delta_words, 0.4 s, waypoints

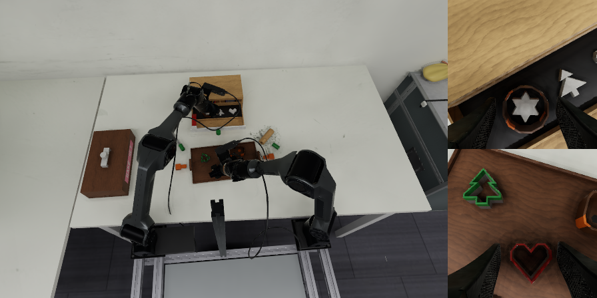R -19 932 442, -24 85 47, 89 0 46, 57. L -85 879 691, 17 91 37, 90 1 -43, 63. Camera 954, -1 87 49, 100 1 0

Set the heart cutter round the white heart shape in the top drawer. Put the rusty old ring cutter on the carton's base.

R down 1 tipaway 0 close 9 L right 0 tipaway 0 close 8
